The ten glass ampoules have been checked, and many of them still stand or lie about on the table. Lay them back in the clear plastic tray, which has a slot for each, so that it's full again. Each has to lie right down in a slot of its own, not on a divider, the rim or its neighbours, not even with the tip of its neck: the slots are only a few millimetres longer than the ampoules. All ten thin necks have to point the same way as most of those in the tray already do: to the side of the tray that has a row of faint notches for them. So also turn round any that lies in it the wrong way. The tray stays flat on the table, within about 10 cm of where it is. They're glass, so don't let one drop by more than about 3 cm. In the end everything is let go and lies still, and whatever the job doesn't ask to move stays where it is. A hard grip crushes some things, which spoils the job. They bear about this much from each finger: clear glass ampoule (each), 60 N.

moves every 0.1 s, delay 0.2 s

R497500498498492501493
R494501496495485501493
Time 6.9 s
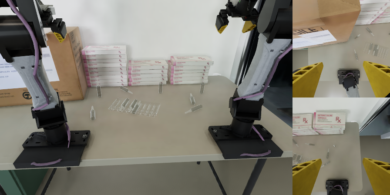C528 R589520439498586551600497507094 L412524406497590544600501506094

R488503494493478501486
R484503491492474500486
R478506487492472500486
R474507485492471499486
R471510485492471499486
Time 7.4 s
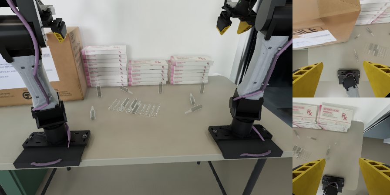C528 R587522439489590543596498528073 L412524406497590544600501506094

R468512485492470498486
R467515485492471498486
R467519484491471497486
R466523483490472497486
R466525483490473496486
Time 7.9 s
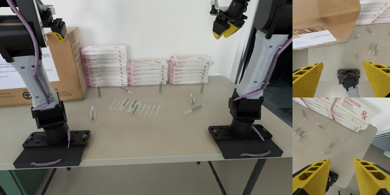C528 R575527436481593531580496560046 L412524406497590544600501506094

R465526483491474495487
R466527484492474494493
R467527487494475493500
R467527489495476493500
R479519492497483495500
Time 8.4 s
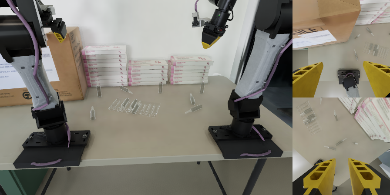C528 R560537430478597514553499585028 L412524406497590544600501506094

R479519493497484495500
R477520492497482494500
R480518492497485494500
R476521490496483494500
R475522491497482493500
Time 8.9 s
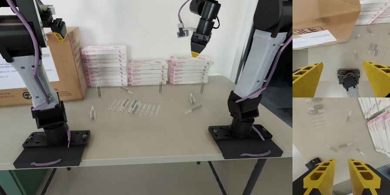C528 R548545428482598507530498595028 L412524406497590544600501506094

R481519492497485494500
R478521491497483493500
R477522490498482493500
R481518492498485494500
R478521490498483493500
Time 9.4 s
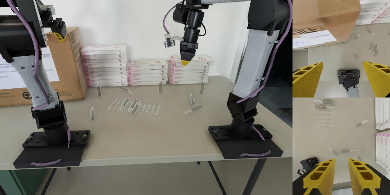C528 R539551426486599504512498599028 L412524406497590544600501506094

R476522491498481492500
R483519492499485493500
R479521491499482493500
R477520492500481493500
R483517493499485493500
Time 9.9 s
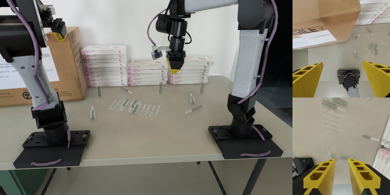C528 R527560423493600501488498599028 L412524406497590544600501506094

R479519492500482492500
R476517494501480493500
R471518494502477493500
R468520493503475492500
R470519493503474492500
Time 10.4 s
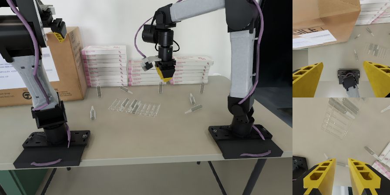C528 R518568420500600501467499594028 L412524406497590544600501506094

R472518494504474492500
R473516495504474492500
R475516495505474492500
R477515495505473492500
R479514495506473492500
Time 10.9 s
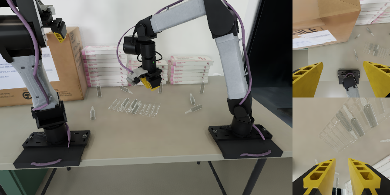C528 R503577416507599509436498577028 L412524406497590544600501506094

R481513496506474492500
R483511497506475493500
R490508499504481493500
R493506499504482494500
R494505499504483494500
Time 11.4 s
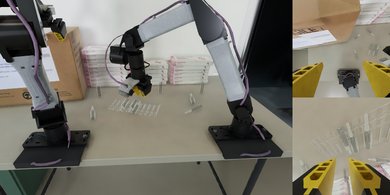C528 R494583413508598518416497554028 L412524406497590544600501506094

R495505498504484494500
R497506497503486494500
R498508497503486493500
R499508497503485493500
R500509496504484493500
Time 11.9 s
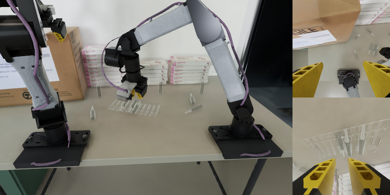C528 R489583413505597525408494538028 L412524406497590544600501506094

R503509496503486493500
R506509497502490493500
R507505499501494494500
R508504500500497494500
R509504499499498494500
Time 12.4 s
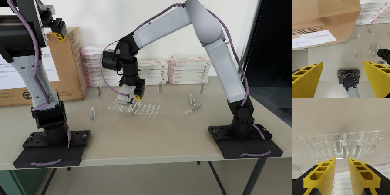C528 R487585412502595530404494526028 L412524406497590544600501506094

R509504498499498494500
R509504498499499494500
R508504498499499495500
R506503498499500496500
R503500499
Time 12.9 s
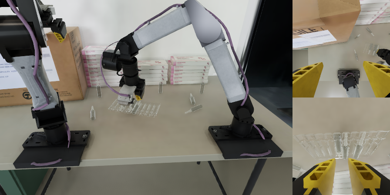C528 R488586412505595530403498523028 L412524406497590544600501506094

R501499499
hold
R498498500
R497498500
R497498501
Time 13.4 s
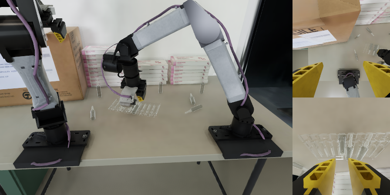C528 R490586411508595529403501523028 L412524406497590544600501506094

R498498501
R498499500
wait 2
R498506496
R497512491500502501500
R496519488500504501500
R497524487500505500500
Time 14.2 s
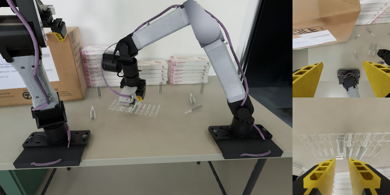C528 R489586411507595529403500523028 L412524406497590544600501506094

R500521491500505500500
R501518496500504500500
R502515499500503501500
R501514500
R502515500
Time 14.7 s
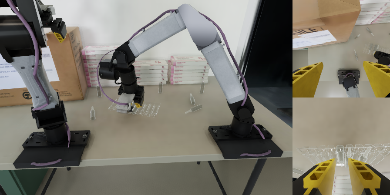C528 R487592407508595529403500525028 L412524406497590544600501506094

R502514500
R502512500
R503510500
R503509500
R504508500500501500495
